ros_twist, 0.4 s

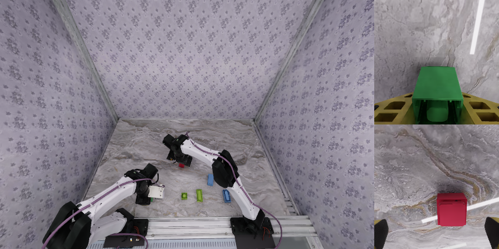R 335 55 46, 16 0 -99, -32 -94 -5, 89. L 129 224 33, 0 -3 -100, -100 -4 0, 31. Camera -119 37 875, 68 -3 -73, -2 -100 3

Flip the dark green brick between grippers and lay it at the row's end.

right_twist: {linear: {x: -0.001, y: 0.003, z: -0.020}, angular: {x: 0.00, y: 0.00, z: 0.00}}
right_gripper: {position: 0.090}
left_twist: {linear: {x: 0.001, y: -0.001, z: -0.005}, angular: {x: 0.01, y: 0.01, z: 0.00}}
left_gripper: {position: 0.020}
